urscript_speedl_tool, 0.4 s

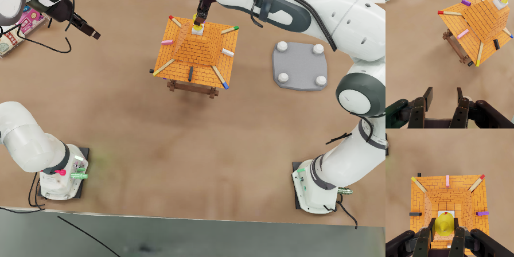R 34 775 694, -25 97 4, 19 1 98, 34. L -326 798 647, 47 88 6, 63 -29 -72, 45. Camera 1205, 2 94 35, 100 -2 0

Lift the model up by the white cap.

speedl(in_tool([-0.005, 0.003, -0.001, 0.00, 0.00, 0.00]), a=5) # right
rq_move(255) # right
speedl(in_tool([0.000, 0.000, 0.000, 0.00, 0.00, 0.00]), a=5) # left
rq_move(124) # left
